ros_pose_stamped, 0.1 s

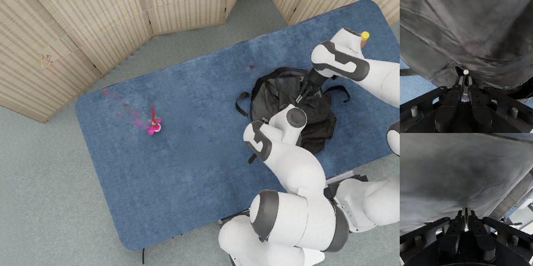R 456 -156 97, -39 48 -79, -92 -29 27, 1. L 369 12 67, 5 4 -100, -89 -44 -6, 6. Camera 248 360 1383, 15 -5 -99, -31 -95 0
right_pose: {position: {x: 0.4560, y: -0.1559, z: 0.0970}, orientation: {x: -0.738, y: 0.591, z: 0.318, w: 0.071}}
right_gripper: {position: 0.0014}
left_pose: {position: {x: 0.3685, y: 0.0119, z: 0.0673}, orientation: {x: -0.850, y: 0.526, z: -0.010, w: 0.032}}
left_gripper: {position: 0.0064}

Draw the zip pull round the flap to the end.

right_pose: {position: {x: 0.4589, y: -0.1553, z: 0.0670}, orientation: {x: -0.738, y: 0.591, z: 0.316, w: 0.072}}
right_gripper: {position: 0.0000}
left_pose: {position: {x: 0.3318, y: 0.0197, z: 0.0703}, orientation: {x: -0.847, y: 0.531, z: 0.017, w: 0.034}}
left_gripper: {position: 0.0001}
